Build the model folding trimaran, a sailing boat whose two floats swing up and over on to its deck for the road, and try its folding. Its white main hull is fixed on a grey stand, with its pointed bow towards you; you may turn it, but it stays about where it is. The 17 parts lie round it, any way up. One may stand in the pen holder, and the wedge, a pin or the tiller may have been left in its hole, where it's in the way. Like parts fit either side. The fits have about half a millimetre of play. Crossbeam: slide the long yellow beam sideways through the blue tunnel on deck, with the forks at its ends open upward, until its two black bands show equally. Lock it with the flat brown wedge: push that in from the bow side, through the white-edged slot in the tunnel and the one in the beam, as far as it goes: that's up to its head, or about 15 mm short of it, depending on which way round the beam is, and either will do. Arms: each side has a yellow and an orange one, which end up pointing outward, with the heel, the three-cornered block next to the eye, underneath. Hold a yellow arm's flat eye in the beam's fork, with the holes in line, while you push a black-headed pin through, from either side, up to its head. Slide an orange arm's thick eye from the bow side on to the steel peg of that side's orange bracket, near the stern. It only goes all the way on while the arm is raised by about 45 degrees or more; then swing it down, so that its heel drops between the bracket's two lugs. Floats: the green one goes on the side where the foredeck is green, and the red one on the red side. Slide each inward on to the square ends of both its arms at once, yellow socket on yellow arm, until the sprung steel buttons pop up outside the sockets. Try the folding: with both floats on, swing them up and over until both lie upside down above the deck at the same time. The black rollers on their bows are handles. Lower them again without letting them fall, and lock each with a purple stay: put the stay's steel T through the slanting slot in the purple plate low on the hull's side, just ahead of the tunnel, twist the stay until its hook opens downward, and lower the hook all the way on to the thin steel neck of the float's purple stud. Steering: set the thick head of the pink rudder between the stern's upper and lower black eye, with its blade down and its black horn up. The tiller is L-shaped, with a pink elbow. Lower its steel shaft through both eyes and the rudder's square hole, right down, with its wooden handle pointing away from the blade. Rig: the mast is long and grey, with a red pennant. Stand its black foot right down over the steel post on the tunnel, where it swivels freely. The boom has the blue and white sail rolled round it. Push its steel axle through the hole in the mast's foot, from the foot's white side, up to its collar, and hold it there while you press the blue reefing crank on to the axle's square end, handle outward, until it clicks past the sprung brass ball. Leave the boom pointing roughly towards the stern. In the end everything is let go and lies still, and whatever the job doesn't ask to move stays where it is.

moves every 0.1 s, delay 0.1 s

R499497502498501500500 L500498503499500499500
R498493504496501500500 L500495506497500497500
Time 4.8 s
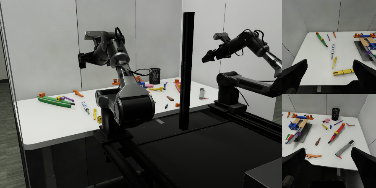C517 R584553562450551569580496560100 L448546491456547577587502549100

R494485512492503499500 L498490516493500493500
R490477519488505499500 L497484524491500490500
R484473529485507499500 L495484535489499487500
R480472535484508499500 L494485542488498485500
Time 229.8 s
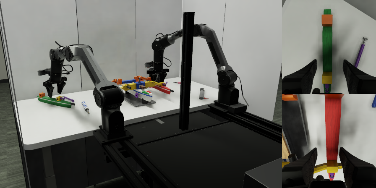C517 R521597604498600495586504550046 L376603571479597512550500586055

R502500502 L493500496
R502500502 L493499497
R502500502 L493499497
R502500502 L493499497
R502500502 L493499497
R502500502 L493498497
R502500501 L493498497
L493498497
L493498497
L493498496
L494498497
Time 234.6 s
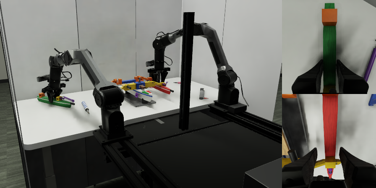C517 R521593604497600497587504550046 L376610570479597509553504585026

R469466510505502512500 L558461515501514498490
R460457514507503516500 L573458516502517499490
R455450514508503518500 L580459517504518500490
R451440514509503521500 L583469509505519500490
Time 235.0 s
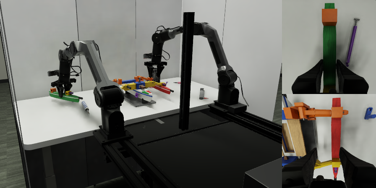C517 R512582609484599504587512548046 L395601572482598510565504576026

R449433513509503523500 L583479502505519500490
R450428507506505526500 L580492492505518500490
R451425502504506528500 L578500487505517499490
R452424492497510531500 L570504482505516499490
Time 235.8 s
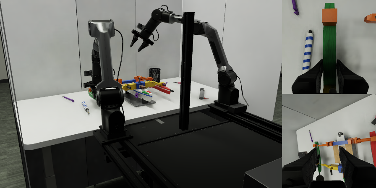C517 R483538609432572512573566519046 L441603563488597520587501549026

R468443471467514532500 L519490511504501500490
R475454475464514527500 L510491509503500500490
R480463478462514523500 L506491507
R488483484460515517500 L503491506
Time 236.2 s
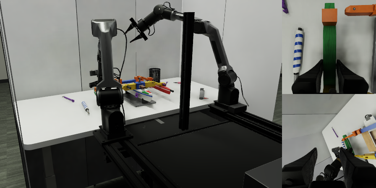C517 R476526603417556502554582482046 L444603564488597521588500548026

R493502488458515512500 L502491506
R501528495457516504500 L502491506
R506544500456517499500 L502491506
R513556500457518495500 L502491506
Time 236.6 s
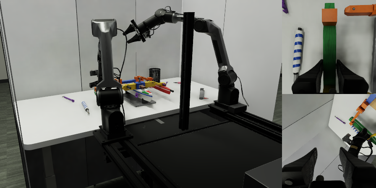C517 R476534599414551494543565438046 L444603564488597521588500548026

R517561499458519493500 L502492505
R510563497463518493500 L502493504
R501563496466518494500 L501496501
R484550496478512497500 L501498500
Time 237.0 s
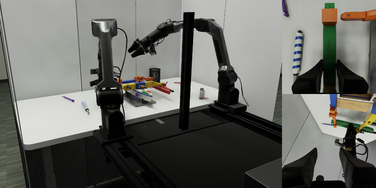C517 R481555598418556488532528410046 L444601566488597523588499548026

R470541496488507499500
R470527496495503501500
R474516495
R483505497
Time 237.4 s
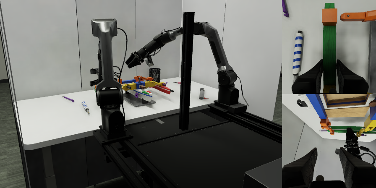C517 R475567597419557488526517405046 L444601566488597523588499548026

R489499499
R492498499
R493498499
R493498499
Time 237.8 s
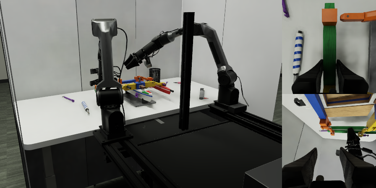C517 R474567597418557488526517405046 L444601566488597523588500548026

R493498499
R493498499
R493499499
R494499498
R495499498
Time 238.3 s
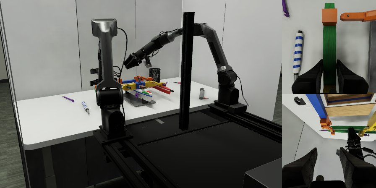C517 R474567597418556488526518405046 L444601566488597523588500548026

R496499498
R496500498
R496499498
R496499499
R496499499
R496499498
R496499498
R496500498
R496500499
R496499499
R496499499
R496499498
R496499499
R496500498
R496500498
R496500498 L501500501
R496500498
R497500499 L503499502500499499490
R497500499 L503498502
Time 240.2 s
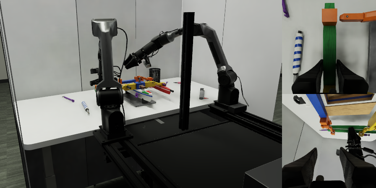C517 R473567597418556488526518405046 L444601566488597523588499548026

R498499500 L503499501
R498499500 L502500500
R498499500
hold
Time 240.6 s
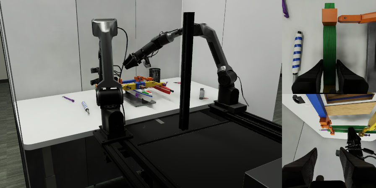C517 R473567597418556488526518405046 L445600567488597523587499549026

hold
hold
L500502500
L501502500
L502501501
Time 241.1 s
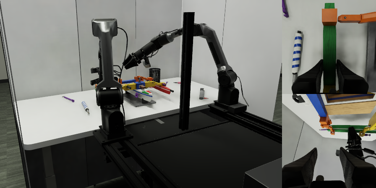C517 R472567597418555488526518405047 L445600567488597523587499549026

L504501502
L504502502
L504502502
L504503502
L505503502
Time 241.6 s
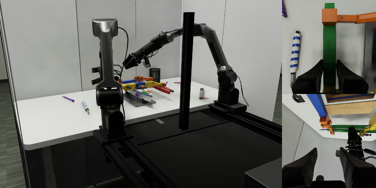C517 R472567597418555488526518405047 L447599568489596524587498550026

L506504503
L506504503
L506505503
L507504504
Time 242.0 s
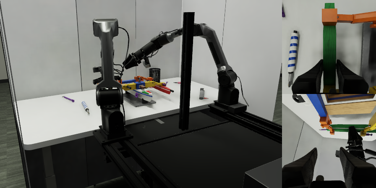C517 R472567597418555488526518405047 L448599568489597523587498550026

L509504505
L510503506
L511503507
L512502508500504501490
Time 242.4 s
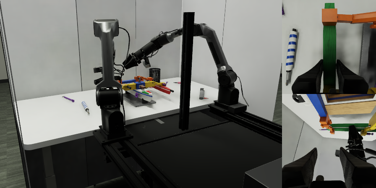C517 R472567597418555488526518405047 L449600568488597522585499553026

L514502509500504501490
L512502508500503501490
L512502508
L512501508
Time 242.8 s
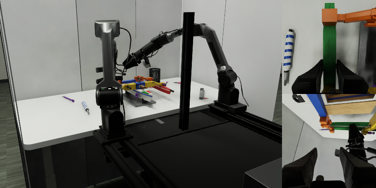C517 R472567597418555488526518405047 L452600570488597521586499551026

L510501507
L507502506
L505502505
L504502504
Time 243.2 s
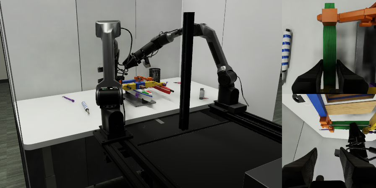C517 R472567597418555488526518405047 L454600571488597521586499551026

L503502504
L503502504
L503502504
L503502504
L503502504
L503501503
L503501503
L502501502
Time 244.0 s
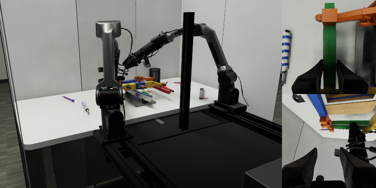C517 R472567597418555488526518405047 L454600571488597521587500549026

L502501502
L502501502
L502501502
L502501502
L502501502
L502501502
L501500502
L501500502
L502500501
L501500502
L501500502
L502500502
L502500501
L501500501
R506501499504497499500 L501500502501500499522
R511503498508495497500 L501500502501500499522
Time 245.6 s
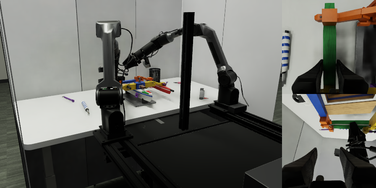C517 R472567597418555488526519405047 L454600571488597522587500549029

R526508496518487494488 L502495500501500499518
R541512493525480491488 L498492493
R554516490531473489493 L497480488
R562518489533470488500 L498468485
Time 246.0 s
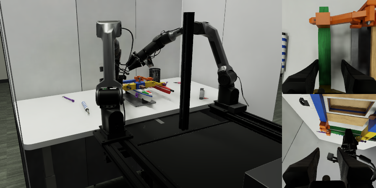C517 R481570595423563488544537418035 L456598573489596525588498548047

R567519486533466488500 L501465470495499496487
R569520484532464487500 L503469455492500492487
R570520482530462487500 L506484439490502487493
R572521481529461487500 L509496428488502483500
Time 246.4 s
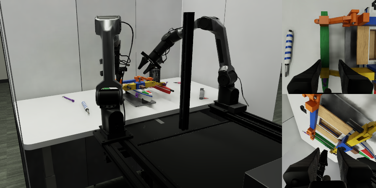C517 R502575590437576486573553458035 L459586565496597524588492547035

R574521479526460487500 L516502422489503479500
R576521478524459486500 L522501421492503476500
R576521476521458486500 L525509436495503478500
R577521475519457486500 L526517452497502482500
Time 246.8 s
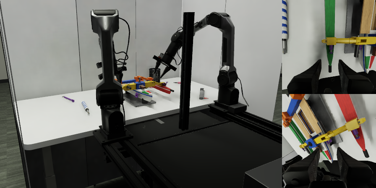C517 R524580583453587484587548509035 L466586544519596519585474547035

R562525477514464488500 L519520471497502489500
R547529480511471490500 L510519485498500494500
R527527486506483494500 L503512493
R512522492503491497500 L500508493
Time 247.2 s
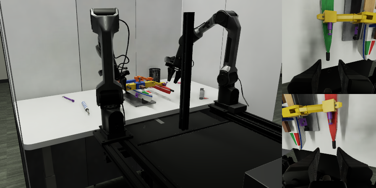C517 R540588576469593481582536544035 L471591539528594519582467546035

R505513498502497499500 L500506491496501499500
R503508498 L500506490496501499500
R504506497 L500506490496501499500
R504506496 L499506490496501499500
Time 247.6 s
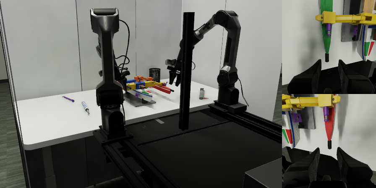C517 R540590577469593483581535547035 L472591539528594519582467546035

R504505496 L499506490496501499500
R504505496 L498506490496500499500
R504505496 L498506490496501499500
R504505496 L499506490496501499500
R504505496 L499506490496501499500
R503504497 L498506490496501499500
R502502499 L498506490496500499500
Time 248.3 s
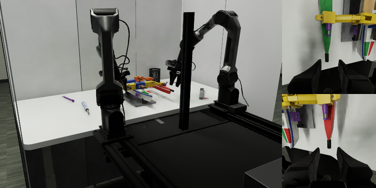C517 R541591576470594482581535547035 L472591539528594519582467546035

L499506490496500499500
L498506490496501499500
L498506490496501499500
L499506490496500499500
L498506490496500499500
L498506490496500499500
L499506490496501499500
L498506490496500499500
L498506490496500499500
L498506490496500499500
L499506490496501499500
L499506490496501499500
L498505491496500499500
L498505491496500499500
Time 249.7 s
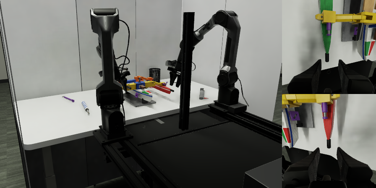C517 R541591576470594482581535547035 L472592539528594519582467546035

L499503494496500499500
L500502496496500499500
L499502496496501499500
L499501496497501499500
L499502494497501499500
L499502494497501499500
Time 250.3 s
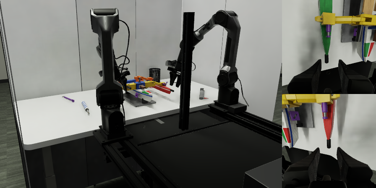C517 R541591576470594482581535547035 L472592540528594519582467546035

L499502494497501499500
L499502494497501499500
L499502494497501499500
L499502494497501499500
L499502494497501499500
L499502494
L499502493
L499504492
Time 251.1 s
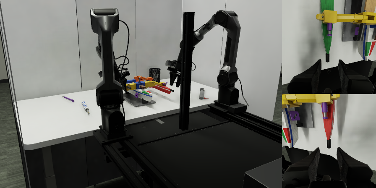C517 R541591576470594482581535547035 L471592539528594517582467546035

L499503493
L499502494
L500501497
L500500497
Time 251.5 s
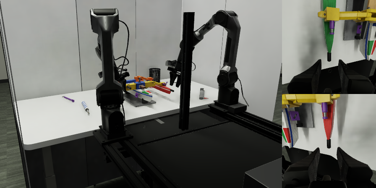C517 R541591576470594482581535547035 L471593538528594516583467546035

L500500497
L500500497
L501500497
L501500497
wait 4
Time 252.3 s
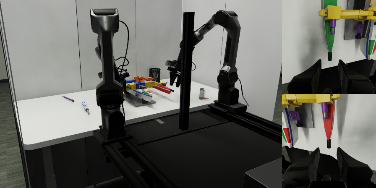C517 R541591576470594482581535547035 L471593537528595516583467546035

hold
hold
hold
hold
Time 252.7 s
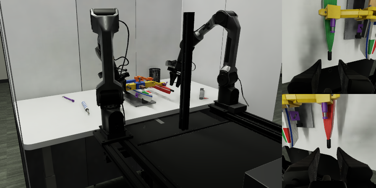C517 R541591576470594482581535547035 L471593537529594516582467546035

R498506499 L501506501
R497512498 L503511502
R495517498 L505518503
R492519498 L506522504
R491517498 L506522504
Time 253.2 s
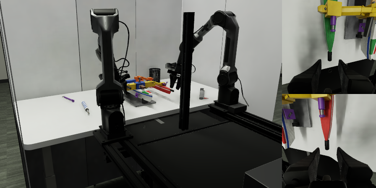C517 R541596575471594481581534547035 L473596537529594516582467546035

R491514499 L505519504
R493508500500500501465 L503513504500500501465
R495503500500500501465 L502508503499500501466
R497500500500501501480 L501505501499500500480
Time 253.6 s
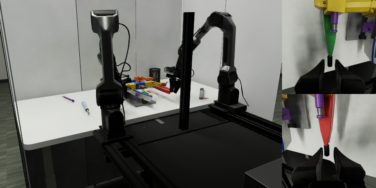C517 R540600574471594481581534548011 L474600538529594516582467546010

R497499501501501501490 L501505501499500500491
R497499501501501501490 L501505501499500500491
R497499501500501501490 L501504501499500500491
R497499501 L501504501
R497499501 L501505500
R498499501 L501505500
R497499501 L501504500
R497499501 L500504500
R498499501 L500505500
R497499501 L501505500
R497499501 L501504500
R498499501 L500504500
R498499501 L500505500
R497499501 L501505500
R497499501 L500505500
R497499501 L500505500
R498499501 L500505500
R497499501 L500505500
R498499501 L500505500
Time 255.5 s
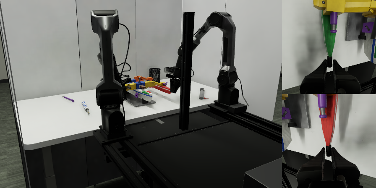C517 R539600574471594481581534548011 L474600538529594517582466546010

R498500501 L501504500
R498500501 L501504500
R498499501 L501503500
R498500501 L501503500
R498500502 L501503500
R498500502 L501503500
R498500501 L501503500
R498500501 L500502500
R498500502 L500502500
R500494502500501502490 L499497499500500499490
R502488503499501503490 L498492499500500498490
R503478503498501505490 L497482498501500496490
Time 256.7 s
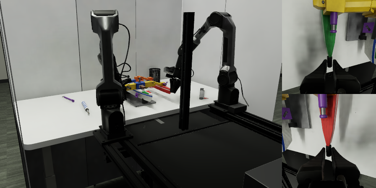C517 R540599574470593480580536548011 L474600538530594516582466546010

R503469504498501506490 L496472498503500495490
R499461503498501508490 L499462500505500493490
R495457501497501509490 L502455503506500493490
R488454497496501510490 L509452507507500492490
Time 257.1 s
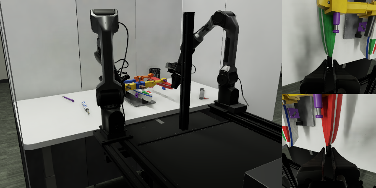C517 R541591574466591477579541545011 L473593537535592517579461546010

R482452494497500511490 L514450511508500492490
R474454490497500512490 L523452516509501491490
R468456486497500512490 L531452520509502490490
R462464481496499512490 L541458525510502489490
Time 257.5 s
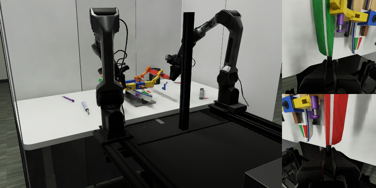C517 R536580572458587474576550542011 L475583538540589520576455546010

R457470478496499513490 L549464528510502488490
R456481476495499512490 L552476529510501487490
R458491477495499511490 L549490528508501488491
R464500482495500509490 L536503521505500492490
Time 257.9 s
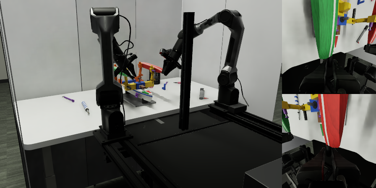C517 R521572564447579468568562540011 L493574548553579529570439538010

R469505485496500507490 L528508517503499494490
R476507489497501506490 L520509513503499495490
R481508492498501505490 L514508510502499496490
R489504496499501503514 L507505505502499497514
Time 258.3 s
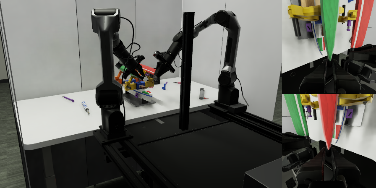C517 R515575560443575465564567538011 L500576552558576531566435536010

R494501499500501502510 L502501503501499499510
R497499501500501501507 L500500501501499500507
R498499500 L500498501
R498499500 L500497500
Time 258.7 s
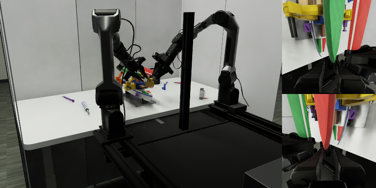C517 R514575560442574466564567538020 L500578553558575532565434537020

R498499500 L501497500
R498499500 L501496500
R498498500 L501496500
R498498500 L501496500
R498498500 L501496500
R498499500 L501496500
R499499500 L500496500
L500496500
L500496500
L500496500
L500497500
L500496500
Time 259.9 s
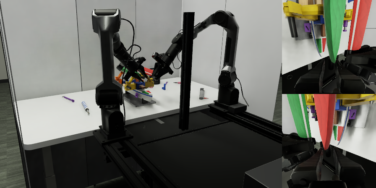C517 R513575560442574466564568537020 L500578553558575532565434537020

L500497500
L500497500
L500497500
L500497500
L500497500
L500497500
L500497500
hold
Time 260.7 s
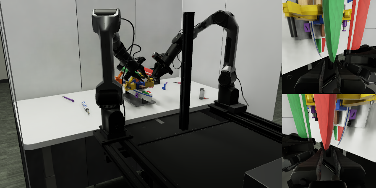C517 R513575560442574466563568537020 L500577553558575532565434537020

hold
hold
hold
R500499500500500500480 L500500500500500500480
R499499500500500500480 L500500500500500500480
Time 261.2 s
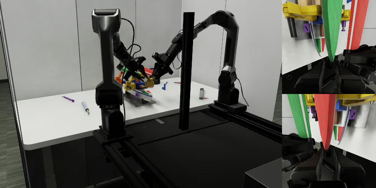C517 R513575560442574466563568537011 L500577553558575532565434537010

R500499500500500500490 L500500500500500500490
R500499500500500500490 L500500500499500500490
R500499500500500500490 L500500500499500500490
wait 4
R503497503501501499490 L496498499
R507494505 L493496498499500502490
